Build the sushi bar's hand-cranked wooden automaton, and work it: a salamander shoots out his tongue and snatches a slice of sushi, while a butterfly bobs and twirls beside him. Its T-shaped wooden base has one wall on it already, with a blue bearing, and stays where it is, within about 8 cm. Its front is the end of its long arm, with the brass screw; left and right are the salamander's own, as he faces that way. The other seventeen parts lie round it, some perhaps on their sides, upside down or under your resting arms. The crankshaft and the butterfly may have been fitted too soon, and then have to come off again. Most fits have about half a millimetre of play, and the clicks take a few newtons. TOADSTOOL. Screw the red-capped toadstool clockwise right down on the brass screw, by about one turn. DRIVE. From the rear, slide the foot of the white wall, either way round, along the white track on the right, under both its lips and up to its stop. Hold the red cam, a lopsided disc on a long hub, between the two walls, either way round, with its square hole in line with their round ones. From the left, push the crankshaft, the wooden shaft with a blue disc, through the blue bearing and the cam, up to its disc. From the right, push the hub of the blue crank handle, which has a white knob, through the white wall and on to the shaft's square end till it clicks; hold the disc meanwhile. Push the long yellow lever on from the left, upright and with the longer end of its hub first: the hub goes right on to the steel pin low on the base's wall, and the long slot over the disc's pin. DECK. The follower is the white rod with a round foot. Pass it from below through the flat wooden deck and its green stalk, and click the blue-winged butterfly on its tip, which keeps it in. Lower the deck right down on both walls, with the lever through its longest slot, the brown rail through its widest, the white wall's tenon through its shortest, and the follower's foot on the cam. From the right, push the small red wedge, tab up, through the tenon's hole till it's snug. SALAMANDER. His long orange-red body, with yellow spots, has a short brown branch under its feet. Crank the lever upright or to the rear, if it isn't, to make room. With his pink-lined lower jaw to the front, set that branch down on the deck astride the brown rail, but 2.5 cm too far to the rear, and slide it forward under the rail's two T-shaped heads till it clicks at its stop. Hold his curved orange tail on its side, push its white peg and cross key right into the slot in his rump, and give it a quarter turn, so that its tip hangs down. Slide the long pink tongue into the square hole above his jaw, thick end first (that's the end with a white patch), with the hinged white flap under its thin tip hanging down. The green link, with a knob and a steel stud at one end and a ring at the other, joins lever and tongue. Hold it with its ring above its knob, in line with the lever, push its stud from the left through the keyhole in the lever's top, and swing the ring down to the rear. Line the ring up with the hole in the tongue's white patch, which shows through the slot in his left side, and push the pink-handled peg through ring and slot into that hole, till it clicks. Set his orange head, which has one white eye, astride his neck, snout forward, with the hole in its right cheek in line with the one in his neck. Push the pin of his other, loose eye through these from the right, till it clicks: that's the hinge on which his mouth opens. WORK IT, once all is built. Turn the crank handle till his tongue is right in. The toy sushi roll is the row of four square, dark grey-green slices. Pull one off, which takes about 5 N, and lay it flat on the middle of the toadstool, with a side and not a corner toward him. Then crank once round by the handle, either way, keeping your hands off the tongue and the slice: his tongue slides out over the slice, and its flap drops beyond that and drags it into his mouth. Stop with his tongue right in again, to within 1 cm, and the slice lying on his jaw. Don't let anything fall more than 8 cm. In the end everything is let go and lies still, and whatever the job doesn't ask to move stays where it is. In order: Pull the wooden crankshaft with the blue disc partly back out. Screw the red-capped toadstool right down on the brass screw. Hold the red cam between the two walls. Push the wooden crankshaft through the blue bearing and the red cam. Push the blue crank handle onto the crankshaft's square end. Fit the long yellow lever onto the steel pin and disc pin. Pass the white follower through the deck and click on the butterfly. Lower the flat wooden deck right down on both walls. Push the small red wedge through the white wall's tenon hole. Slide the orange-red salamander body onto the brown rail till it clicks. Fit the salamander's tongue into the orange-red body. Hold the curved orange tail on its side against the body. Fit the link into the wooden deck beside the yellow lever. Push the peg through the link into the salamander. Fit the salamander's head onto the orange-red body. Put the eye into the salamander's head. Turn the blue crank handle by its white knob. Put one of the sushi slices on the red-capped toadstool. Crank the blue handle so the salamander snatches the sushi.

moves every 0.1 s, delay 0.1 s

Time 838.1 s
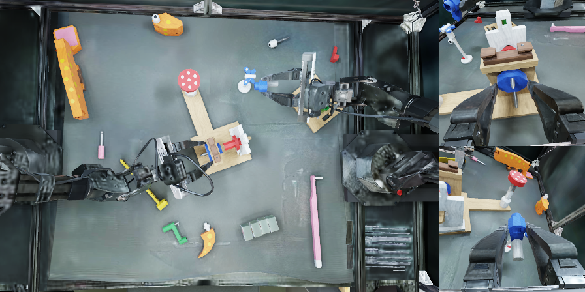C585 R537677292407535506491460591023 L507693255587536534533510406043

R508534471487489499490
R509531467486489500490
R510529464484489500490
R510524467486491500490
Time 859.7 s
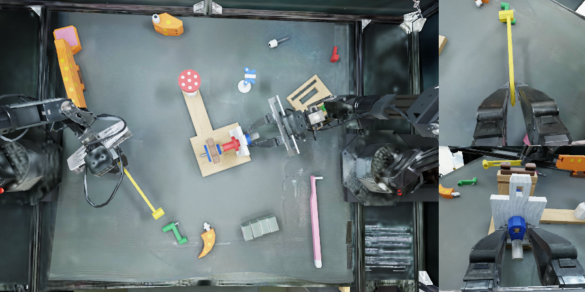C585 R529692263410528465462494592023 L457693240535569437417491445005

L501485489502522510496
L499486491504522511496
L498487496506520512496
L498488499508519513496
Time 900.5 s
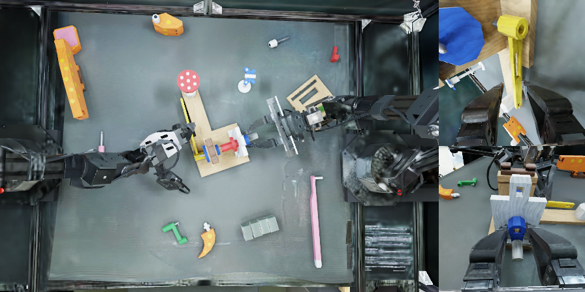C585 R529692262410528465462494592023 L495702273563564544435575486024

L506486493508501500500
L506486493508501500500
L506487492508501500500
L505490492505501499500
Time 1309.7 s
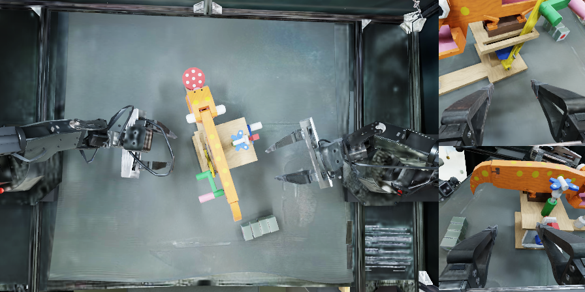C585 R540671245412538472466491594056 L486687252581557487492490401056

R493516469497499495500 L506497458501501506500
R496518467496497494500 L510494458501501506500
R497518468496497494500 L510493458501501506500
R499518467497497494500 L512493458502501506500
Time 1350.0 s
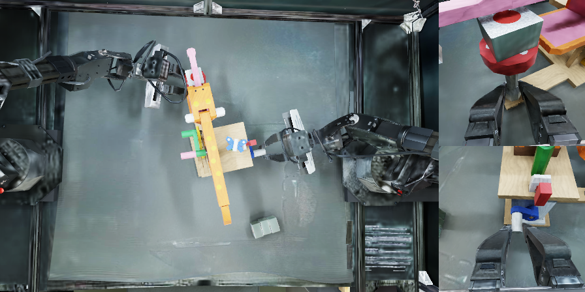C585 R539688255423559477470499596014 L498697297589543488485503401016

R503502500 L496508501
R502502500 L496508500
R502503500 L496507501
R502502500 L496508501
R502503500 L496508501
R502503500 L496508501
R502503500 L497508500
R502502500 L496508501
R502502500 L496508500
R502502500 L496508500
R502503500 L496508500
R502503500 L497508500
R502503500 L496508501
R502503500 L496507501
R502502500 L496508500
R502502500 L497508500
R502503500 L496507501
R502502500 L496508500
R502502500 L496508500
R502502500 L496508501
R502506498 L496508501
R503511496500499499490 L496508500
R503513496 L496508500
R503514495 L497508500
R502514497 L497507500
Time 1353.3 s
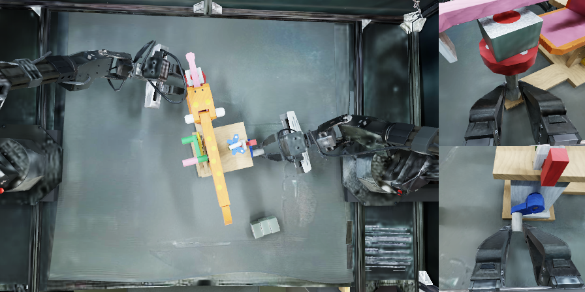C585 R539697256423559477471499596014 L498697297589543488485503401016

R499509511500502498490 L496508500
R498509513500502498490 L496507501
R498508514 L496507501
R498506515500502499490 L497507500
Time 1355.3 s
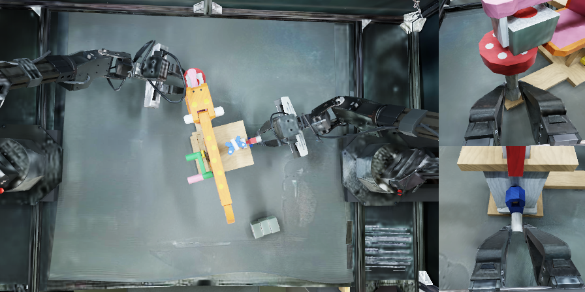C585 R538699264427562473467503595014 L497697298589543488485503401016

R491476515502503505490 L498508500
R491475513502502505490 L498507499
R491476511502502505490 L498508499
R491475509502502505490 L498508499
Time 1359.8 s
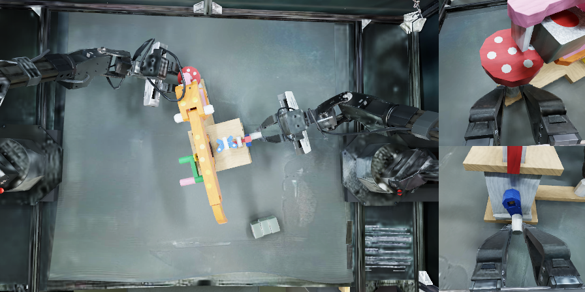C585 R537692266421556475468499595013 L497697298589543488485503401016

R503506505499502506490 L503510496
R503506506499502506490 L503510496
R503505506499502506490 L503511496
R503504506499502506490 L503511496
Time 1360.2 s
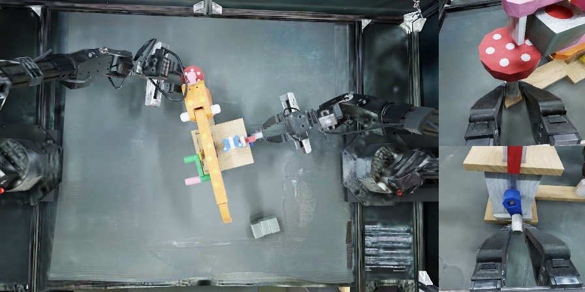C585 R538695266418551474468498595013 L498697299589543488485503401016

R503504506499502505490 L503510497
R503503506499503505490 L503510496
R503502506500502504490 L503510496
R502501506500502504490 L503510497
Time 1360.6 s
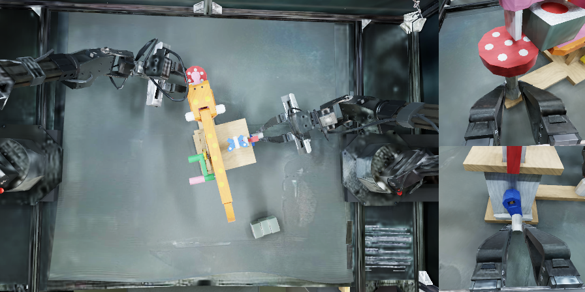C585 R539697266416547474469497595013 L499697299589543488485503401016

R502501507500502503490 L503510496
R502500506500502503490 L502511496
R501499507500502503490 L502510496
R501499506500502502490 L501510496
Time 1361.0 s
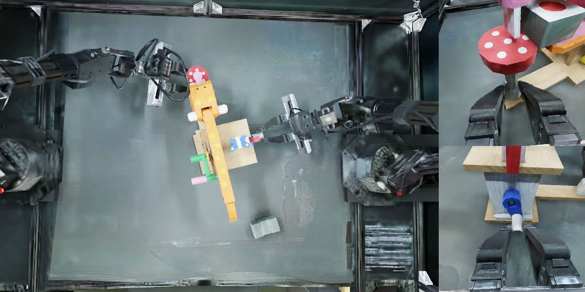C585 R539698266415545473469497595013 L499697299589543488485503401016

R501497506 L501510496
R501497506 L501511496
R501497506 L501510496
R501498505 L502510496
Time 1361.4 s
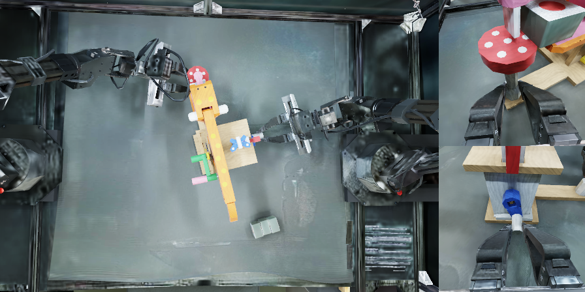C585 R539698266414544473469497595013 L499697299589543488485503401016

R501498505 L501510496
R501498505 L501510496
R500498505 L501510496
R500499503 L502510497
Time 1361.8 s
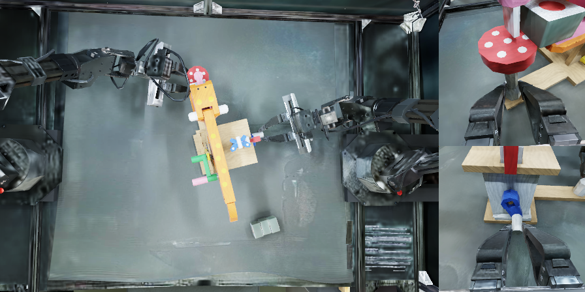C585 R539697267414544474469497595013 L499697299589543488485503401016

R500499502 L502510497
R500499502 L501510496
R500499502 L501510496
R500499503 L501510496
L502510497
L501510496
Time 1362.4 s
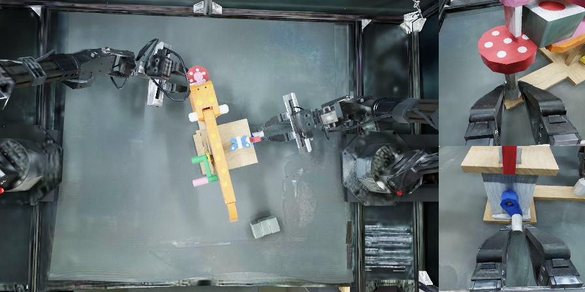C585 R539697267414543474470497595013 L499697299589543488485503401016

L501510496
L501510496
L501510496
R500501500500500500516 L501510496
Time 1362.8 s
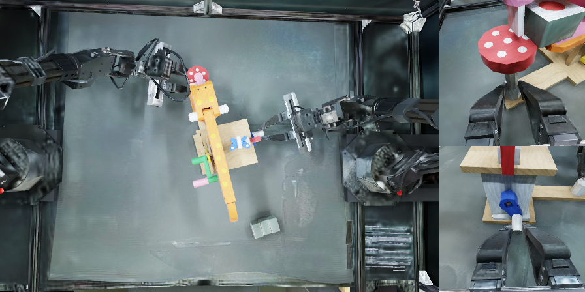C585 R539697267414543474470496595013 L499697299589543488485503401016

R500501500500500500516 L501510496
R500501500500500500512 L501510496
R500502497 L501510496
R500502497 L501510496
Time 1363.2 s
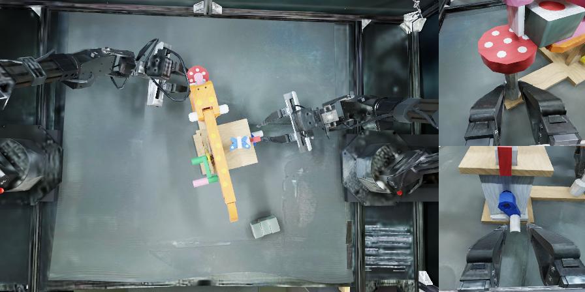C585 R539697268413543475471496596028 L499697299589543488485503401016

R500502497 L501510496
R500502497 L501510496
R499504497499501496500 L501510496
R498506496498501494500 L501510496
R495505496498502493500 L501510496
R493504498499503493500 L501510496
R491502499499504493500 L501510496
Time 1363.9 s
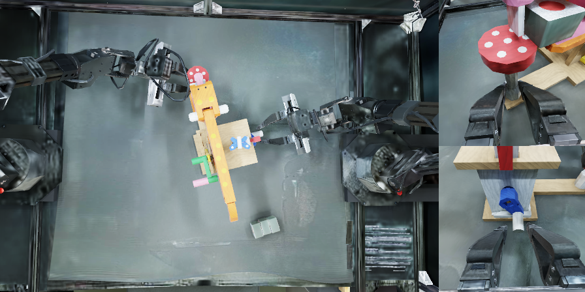C585 R539700267417550476473501596028 L499697299589543488485503401016

R491501500499504494500 L502510497
R493499501500502497500 L501510496
R495497501 L501510496
R496497502 L502509496
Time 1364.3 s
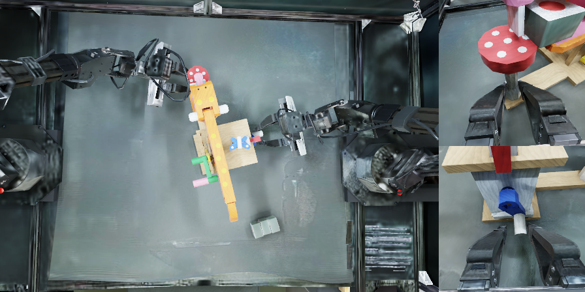C585 R538701266419555478476503597028 L499697299589543488485503401016

R496497502 L502510496
R496497502 L501510496
R496497501 L501510496
R497497501 L502510497
R498498501 L502510497
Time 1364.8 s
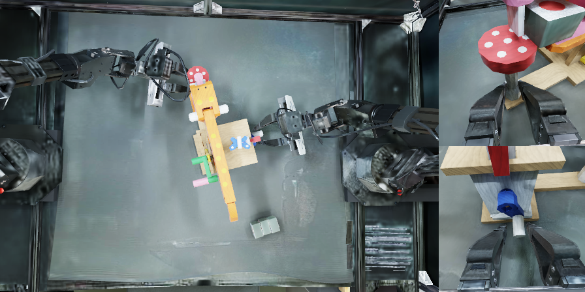C585 R537700266419555479476503597028 L499697299589543488485503401016

L501510496
L501510496
L501510496
L502510496
L502510496
L502509496
L501510496
L502510495
L501510496
L502510496
L501510496
L502510496
L501510496
L502510496
L501510496
L501510496
L501510496
L502510496
L501510496
L501508497499500502490
L500506498
L501506497499500501522
L500506497499500501522
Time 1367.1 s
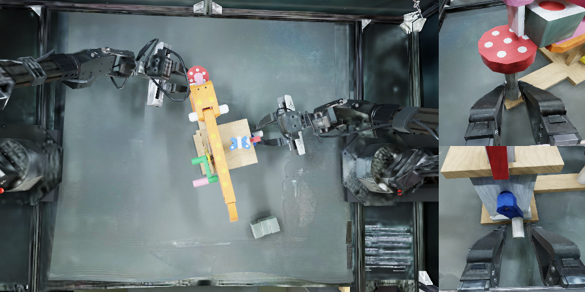C585 R537700266419554479476503597028 L499698299589544488485503401020

L501506497499500501517
L504500493
L506498491
L506498490
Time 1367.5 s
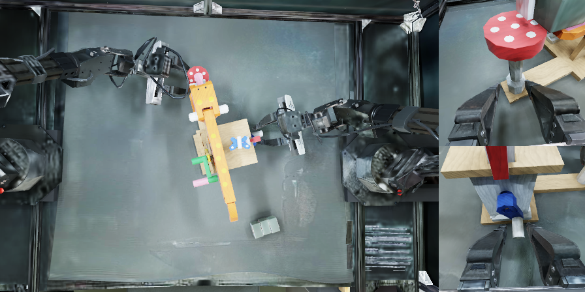C585 R537700266419554479476503597028 L498700300589545490487503401037

L506499491
L497492495
L489486499500502498500
L480483503
L476480508
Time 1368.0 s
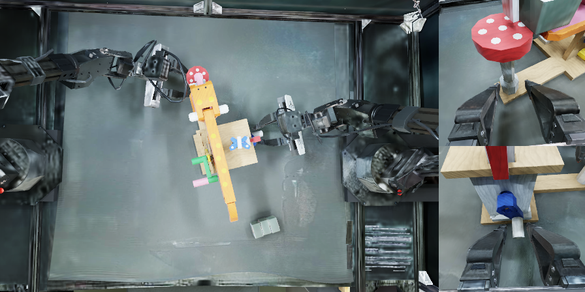C585 R537700266419554479476503597028 L495698298588545486483502401037

L485481493500497498463
L497484476500496497463
L504487470500497497477
R503497500 L508485466503497499500
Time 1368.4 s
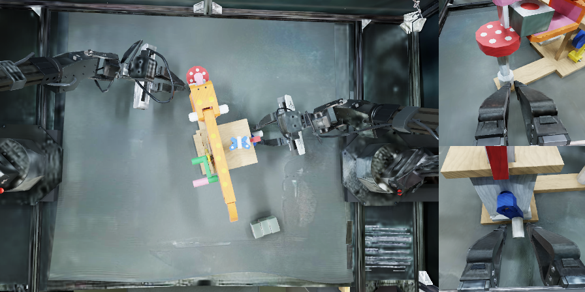C585 R537700266419554479476503597028 L492694293590543489487502401000

R506494500 L508483466507495500500
R507492500 L508482465509495501500
R510493501 L505485462506496502500
R511493501 L501489462504497503500
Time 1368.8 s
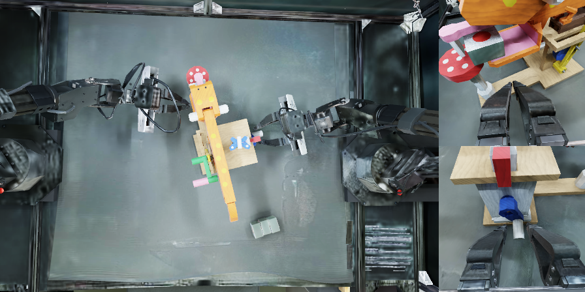C585 R538697266418554478475502597028 L495689281589545498492511401000

R511494500 L500491464503497503500
R508495498499501499484 L500496464501498502500
R505496497499501500484 L501499466498499501500
R503497496499501501492 L501501472497500500500
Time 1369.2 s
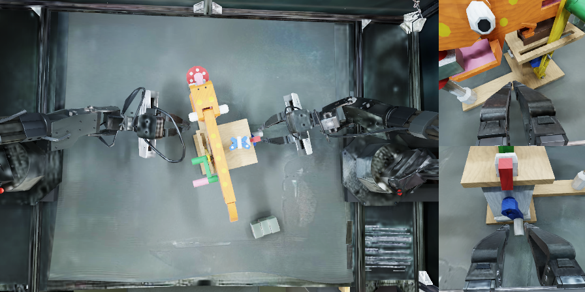C585 R539694266418553478476502597013 L495689268588548500493513401000

R503498496 L502500477497500499500
R502499496 L501499485
R501499496499500500500 L504501490497499498500
R501500494 L507502494496499497500
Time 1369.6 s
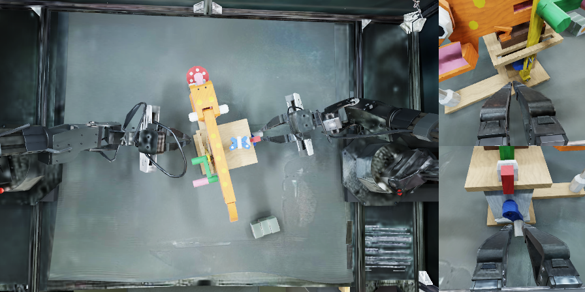C585 R539692266417552479476501597013 L496689262588547499494510401000

R501500494498500501500 L508505495496500497500
R502500494 L509505495496500497500
R502500495 L510504495496500497500
R502499495 L511502495496500496500
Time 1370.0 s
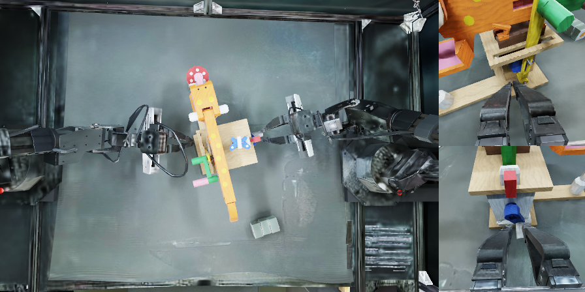C585 R539691265416550479477502597013 L497692261589545498495505400000

R501499495499500500500 L512501496496500496500
R502501495 L509499497497500497500
R502502496 L507498498
R502503496 L506497499
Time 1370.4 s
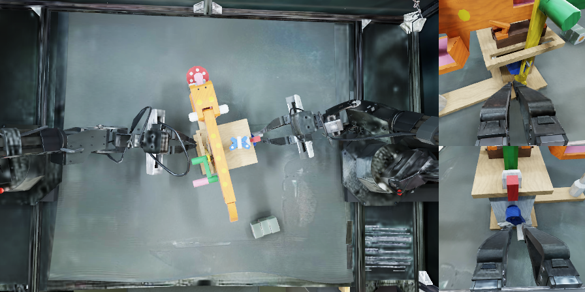C585 R539690265416550479477502597013 L499693260590543497496502400000

R503504497 L506497499
R502503497 L505497499
R502503497 L505497499
R502503498 L503498499
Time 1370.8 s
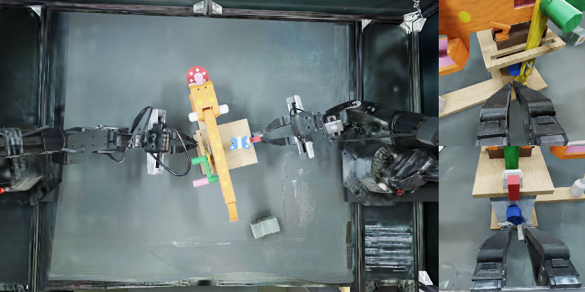C585 R539690264416550479477502597013 L500692260591542497496502400000

R502502498 L502498498
hold
hold
hold
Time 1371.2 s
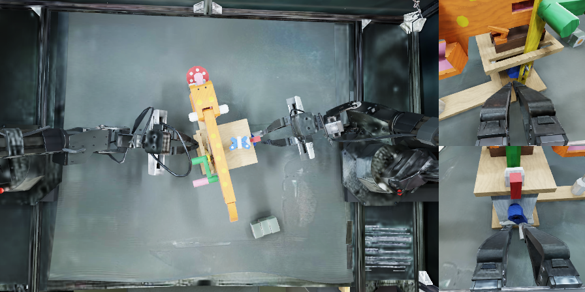C585 R539691264416550479477502597013 L500692260591542496495502400000

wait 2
R497503500 L504501500
R494504498 L509502500
R492505497499499501500 L511502500500500499500
R491503498 L510502499
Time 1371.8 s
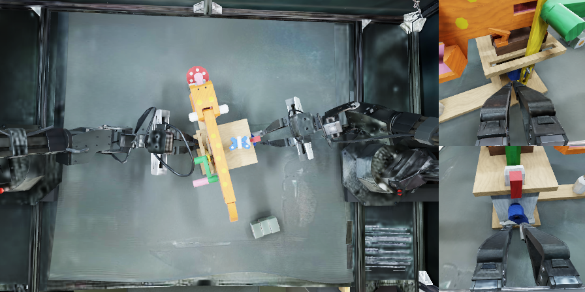C585 R539692263417551478477504597013 L503692260591542497496502400000

R492500501 L507501500
R494498501 L503500499
R494496501 L502497501501499499500
R493495499501499502500 L503495503501499498500
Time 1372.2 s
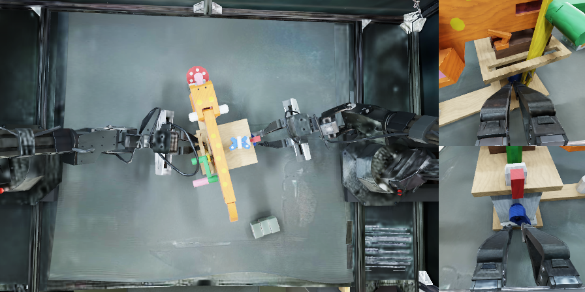C585 R538693263416550478477505597013 L504693260591541497496501400000

R491494498501499503500 L504494504501499497500
R490493498501498503500 L504494505500498497500
R490493499501498503500 L503493506500498498500
R490493498500499503500 L504492507500498497500
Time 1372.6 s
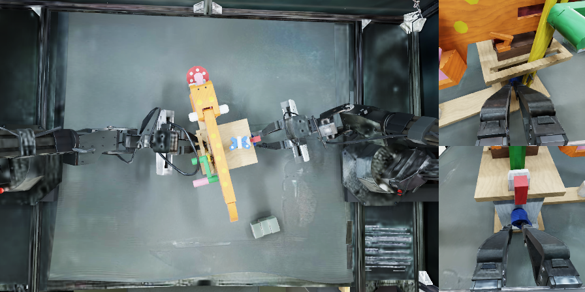C585 R536692262416549477476504597013 L505692260592540498497501400000

R490493498500499503500 L504491507500498497500
R491494498500499503500 L504491508500498497500
R492494498500499503500 L504491508500498497500
R491493498501498503500 L505490509500498496500
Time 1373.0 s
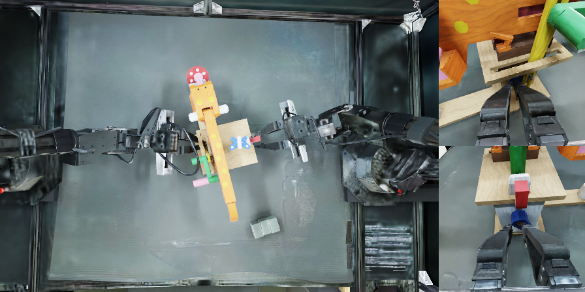C585 R535691261416548477476505597012 L505692260592540498497501400000

R492494497501498503500 L505490509500497496500
R492494497500498503500 L504491508500498497500
R494496499501499502500 L504492506501499497500
R496498501 L502495504501500498500
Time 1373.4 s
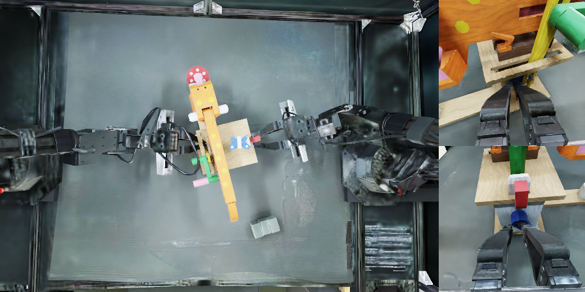C585 R535691261415548477476505597012 L505692260592540498498500400000

R497499502502499501500 L501497502501500499500
R497499502 L501496502
R499500503502499500500 L500499500502501500500
R501501504502500499500 L499500498502502501500
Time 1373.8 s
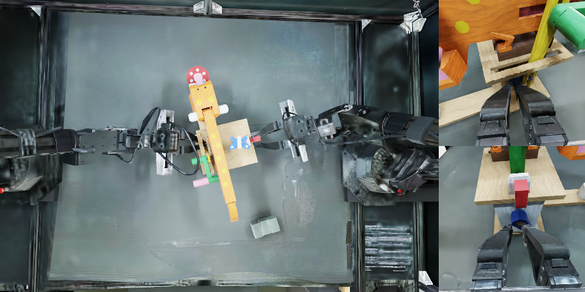C585 R536692262416549477476504597012 L505692260592540498498501400000

R502502505 L498501498
R501501505 L499500498
R500499505
R500499503
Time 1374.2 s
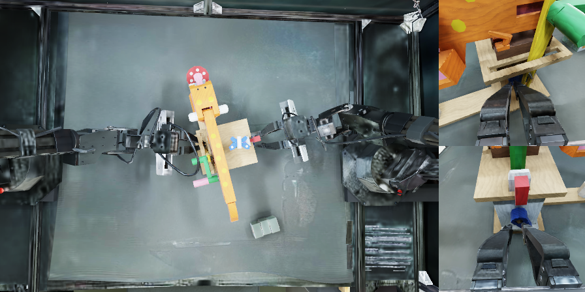C585 R536692262416550477476504597012 L505693260591541497497501400000

R499500503
R499499504
R499499504
R499499503
R499499502
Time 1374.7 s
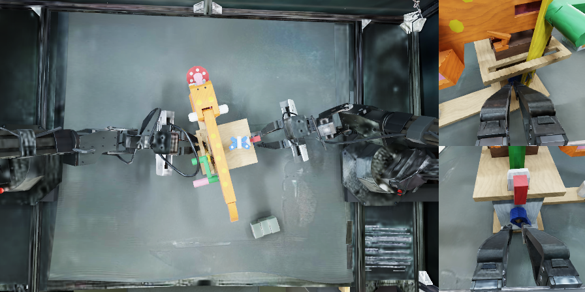C585 R536692262416550477476504597012 L505693260591541497496502400000

R499499502
hold
R499499502
hold
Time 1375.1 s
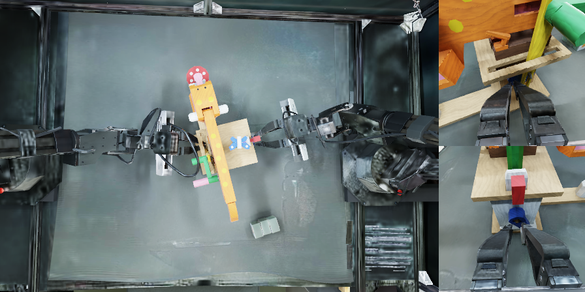C585 R536692263416550478476503597012 L505693260591541497496502400000

hold
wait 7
R504499502500500500518 L489495501500502501500
R509499504500500500518 L479490501500503501500
R507501508500500499509 L477483506501504503500
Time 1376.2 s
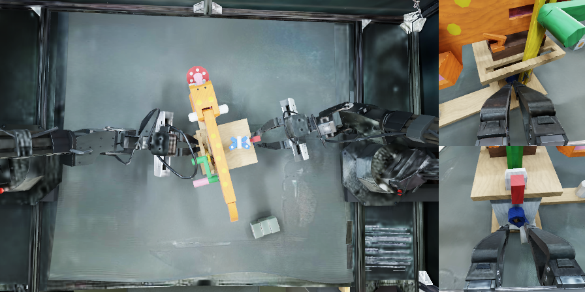C585 R537692264416550478476503597029 L502691258591541494493502400000

R504505508500500497500 L481480511501504505500
R501507507500500497500 L487477513501504506500
R499509507500500497500 L492479512502504506500
R499507505 L499483511503502503500
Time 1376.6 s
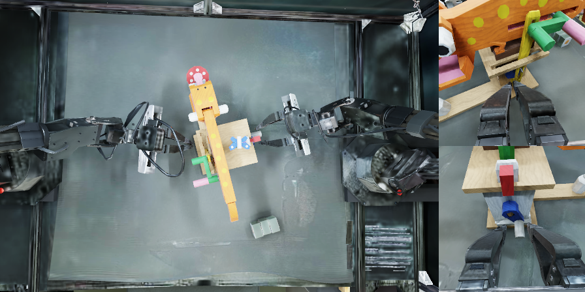C585 R538694266418552477475503597029 L496683259588547488487500401000

R499507502 L505484512503502502500
R498507500 L509484512502502502500
R498506500 L510484513
R498505499 L508487513502500501500
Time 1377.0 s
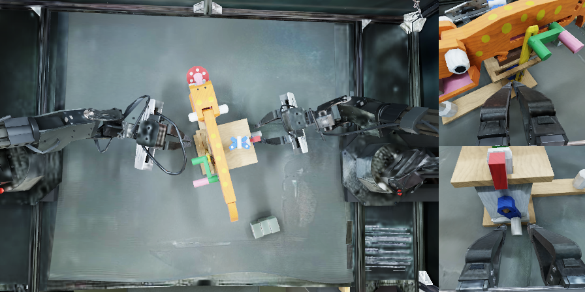C585 R537697267418553478476503597029 L497679261586550486483501401000

R498504498 L509491511
R498504497 L511495510
R498503497 L512497510
R498504497 L512501510
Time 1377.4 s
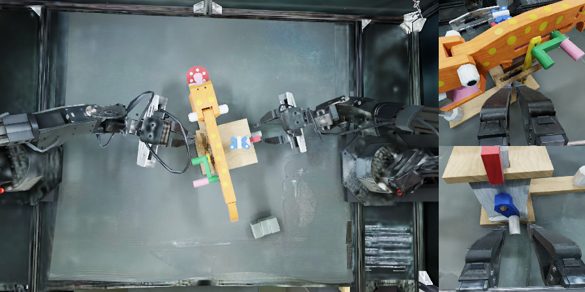C585 R537698268418553479477503597029 L499676262586550485482503402000

R498504496 L512503510
R498502496 L510502509
R498500496 L507502508
R498500496 L505502507
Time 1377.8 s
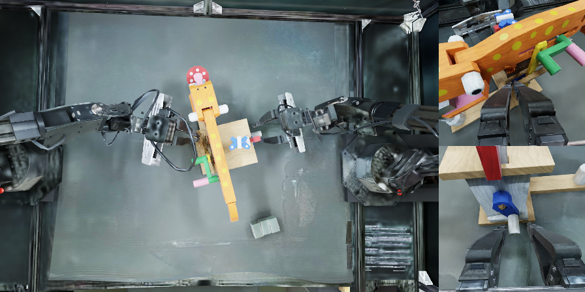C585 R537699268418553479477503597029 L501677263586550486482503402000

R499500496 L504501507
R499500496 L504501507
R500500497 L504501507
R500500498 L503501506
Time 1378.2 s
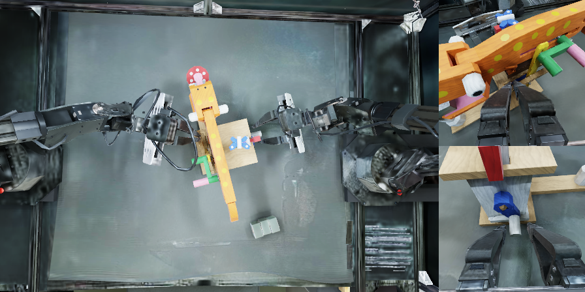C585 R536699267418553478476503597029 L502677263586550486482503402000

L502501504
L502500503
hold
hold
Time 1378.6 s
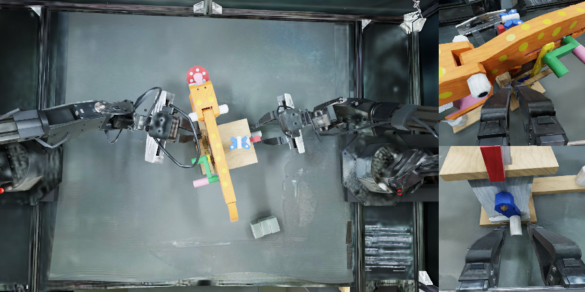C585 R536699267418553478476503597029 L502677264586550487483503401000

hold
L500502500
L499504500
L499505500
L499507500
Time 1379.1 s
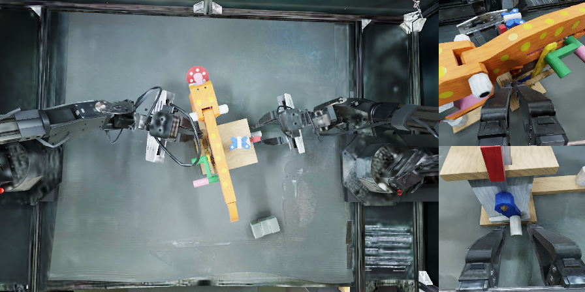C585 R536699267418553478476503597029 L503677265586550487484502401000

R500500499 L497509499501501501500
R501501498 L495510500501501503500
L494509499
R501500499500500500470 L493511499502501503500
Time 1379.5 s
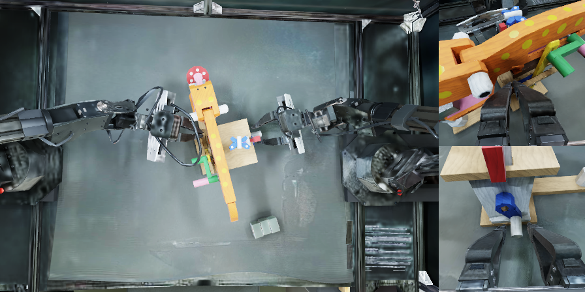C585 R536699267418553478476503597029 L503678265586550487483503401000

R501501499500500500470 L493512500502501504500
R501500500500500500485 L492513499502501504500
R501500500500500500487 L492513499501501504500
R501500499500500500487 L493513499501500504500
